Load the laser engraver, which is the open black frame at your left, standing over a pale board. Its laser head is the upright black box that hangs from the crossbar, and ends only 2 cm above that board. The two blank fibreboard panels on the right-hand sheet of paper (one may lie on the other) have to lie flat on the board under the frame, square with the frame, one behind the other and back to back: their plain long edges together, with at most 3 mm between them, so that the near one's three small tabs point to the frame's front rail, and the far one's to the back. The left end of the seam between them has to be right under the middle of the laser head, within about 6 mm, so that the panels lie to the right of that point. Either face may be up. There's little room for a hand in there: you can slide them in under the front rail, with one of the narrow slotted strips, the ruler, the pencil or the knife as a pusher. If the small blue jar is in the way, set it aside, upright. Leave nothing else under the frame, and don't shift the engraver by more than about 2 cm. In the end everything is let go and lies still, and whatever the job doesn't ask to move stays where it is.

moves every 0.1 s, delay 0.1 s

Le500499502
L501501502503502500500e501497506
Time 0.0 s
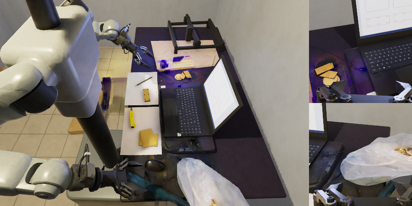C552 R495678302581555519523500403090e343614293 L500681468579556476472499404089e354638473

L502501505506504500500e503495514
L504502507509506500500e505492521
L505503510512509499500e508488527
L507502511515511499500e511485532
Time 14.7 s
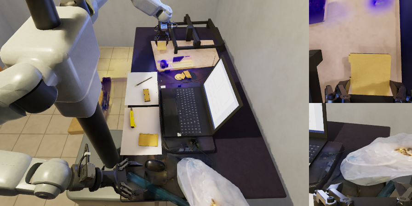C552 R495678302581555519523500403090e343614293 L516717567498598519400500491071e449590523

L503505519501496500490
L504506514
L503506510
L502504508
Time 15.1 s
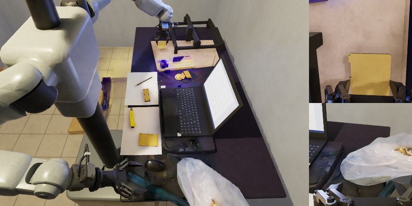C552 R495678302581555519523500403090e343614293 L517720573497598520401499488071e454593521

L502503507
L503503506
L504503505
L503503504
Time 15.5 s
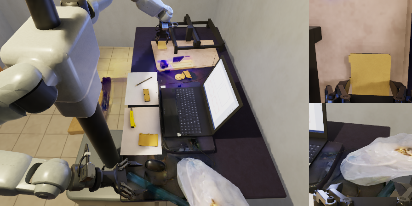C552 R495678302581555519523500403090e343614293 L517721576497598520401499488071e457594520

L503503504
L502502502
L503500501
L503499500
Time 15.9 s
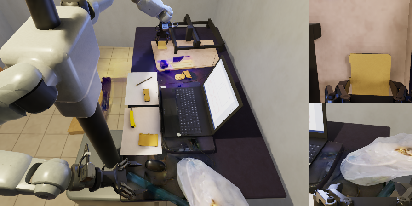C552 R495678302581555519523500403090e343614293 L517722577497598520401499488071e458595520

L503500499
L502500498
L502500499
hold
hold
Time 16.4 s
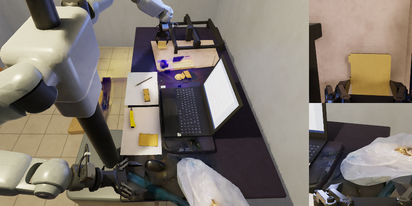C552 R495678302581555519523500403090e343614293 L517722577497598520401500488071e458596519

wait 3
L501501499
L502503498
L503504498
L502504499
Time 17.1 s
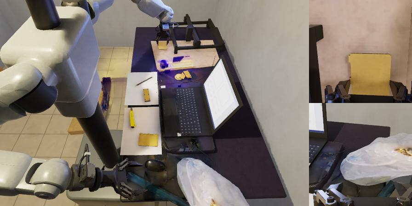C552 R495678302581555519523500403090e343614293 L518723576497598519401500488071e459596519

L502504500
L502504500
L502504500
L501504500
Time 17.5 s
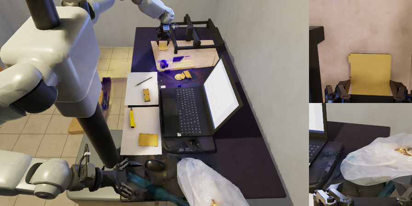C552 R495678302581555519523500403090e343614293 L519725576497598520401500488071e460597518

L500503500
L499502500
L500502500e507498497
L500503500e508498496
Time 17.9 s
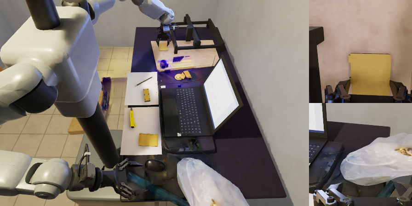C552 R495678302581555519523500403090e343614293 L519726575498598519401500487071e461598518

L499502502
L498502502
L498502501
L500500500
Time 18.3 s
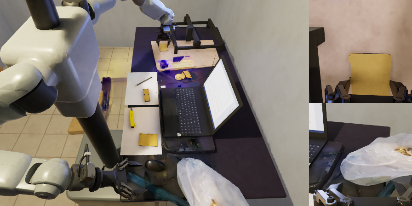C552 R495678302581555519523500403090e343614293 L520726576498598520401500488071e463598517

hold
hold
hold
hold
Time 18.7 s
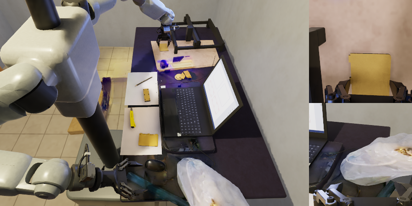C552 R495678302581555519523500403090e343614293 L520726575498598520401500488071e463598517

L499500501500500500514
L499500501500500500507
hold
hold
